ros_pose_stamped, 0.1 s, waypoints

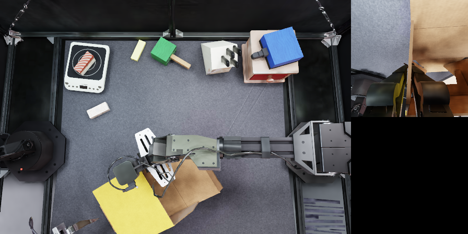R -32 87 137, -18 39 -90, -87 -48 -4, 3. L -230 219 105, 38 -66 -64, 86 52 -2, 54. Camera -3 -1 857, 14 0 -99, 0 -100 0
right_pose: {position: {x: -0.0318, y: 0.0873, z: 0.1375}, orientation: {x: -0.842, y: 0.492, z: 0.180, w: 0.129}}
right_gripper: {position: 0.0027}
left_pose: {position: {x: -0.2302, y: 0.2187, z: 0.1048}, orientation: {x: 0.442, y: 0.792, z: -0.216, w: 0.362}}
left_gripper: {position: 0.0536}

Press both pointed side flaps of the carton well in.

right_pose: {position: {x: -0.0211, y: 0.0668, z: 0.1157}, orientation: {x: -0.819, y: 0.477, z: 0.261, w: 0.182}}
right_gripper: {position: 0.0000}
left_pose: {position: {x: -0.2268, y: 0.2201, z: 0.1070}, orientation: {x: 0.444, y: 0.790, z: -0.216, w: 0.364}}
left_gripper: {position: 0.0540}
